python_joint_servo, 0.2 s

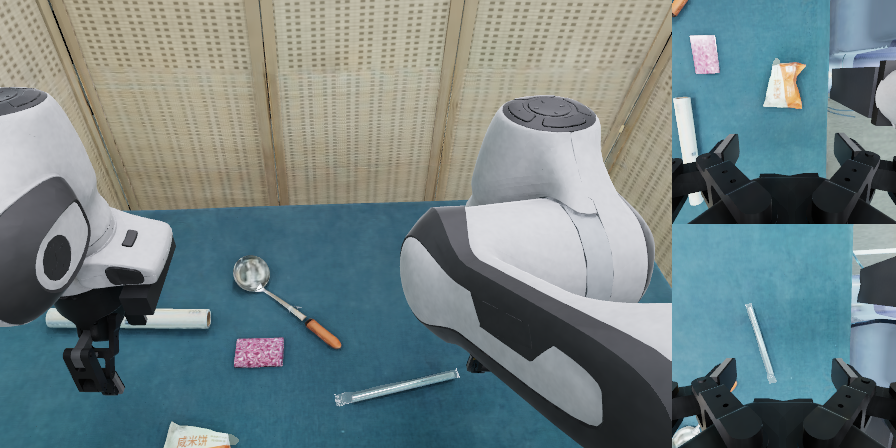R joints 5 -29 9 -150 5 123 56, 375 -151 283, 3 0 -100, -100 0 -3, 85. L joints 1 -40 1 -154 0 112 45, 323 259 306, -4 -1 -100, -100 -3 4, 85. Camera 17 1 835, 70 3 -71, 3 -100 -1
right.servo_j([0.085, -0.500, 0.165, -2.620, 0.091, 2.149, 0.972])
right.gripper.move(0.085)
left.servo_j([0.016, -0.694, 0.016, -2.687, 0.001, 1.952, 0.786])
left.gripper.move(0.085)

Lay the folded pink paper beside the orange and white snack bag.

right.servo_j([0.101, -0.414, 0.212, -2.591, 0.102, 2.209, 1.030])
